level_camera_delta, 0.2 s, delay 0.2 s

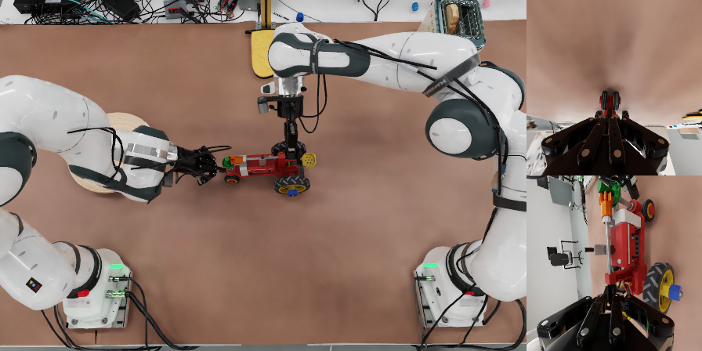R 72 890 406, 4 65 -76, -4 76 65, 12. L -145 975 391, 74 67 5, -6 -1 100, 0. Camera 1045, -1 93 36, 100 1 0

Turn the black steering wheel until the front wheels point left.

R499500500500500500488 L499496497500500500501
